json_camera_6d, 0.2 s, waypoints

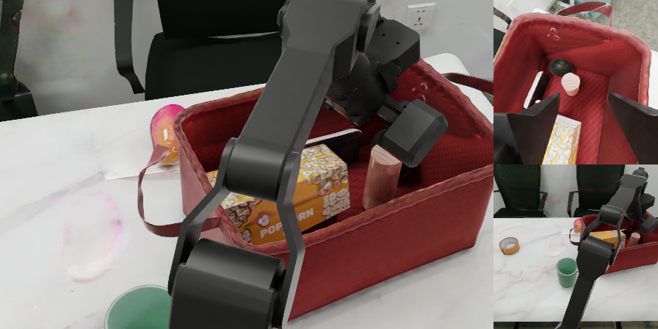R 162 -47 785, 47 32 82, 62 54 -57, 60. Camera 720, 0 -71 -71
{"arm": {"position": [0.162, -0.047, 0.785], "rotation": [0.625, -0.779, -0.050, 0.625, 0.538, -0.566], "gripper": 0.060}}

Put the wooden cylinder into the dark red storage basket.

{"arm": {"position": [0.154, -0.045, 0.761], "rotation": [0.628, -0.777, -0.048, 0.622, 0.538, -0.569], "gripper": 0.060}}
